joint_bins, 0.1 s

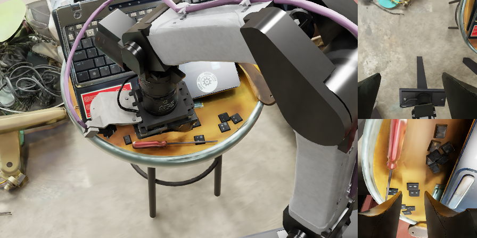R joints 35 103 62 -48 0 -61, 257 -90 27, 2 0 -100, 99 11 2, 30. L joints 12 86 110 -87 5 9, 277 280 317, 47 2 -88, 3 -100 0, 87. Camera -120 4 713, 48 -12 -87, -23 -97 0

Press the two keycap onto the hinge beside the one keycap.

128 128 128 128 128 128 90 128 128 128 128 128 128 255
